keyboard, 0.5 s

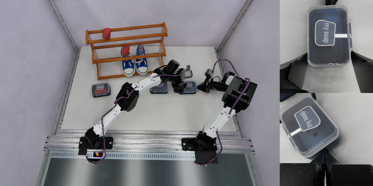R 387 932 537, -80 41 44, 54 15 83, 0. L 276 911 538, 84 55 1, 3 -2 -100, 84. Camera 960, -1 88 47, 100 1 0

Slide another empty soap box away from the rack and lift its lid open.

R> a5 f3 s60 i2 e3 l1 L> a5 r4 s49 i1 e4 l2 x14
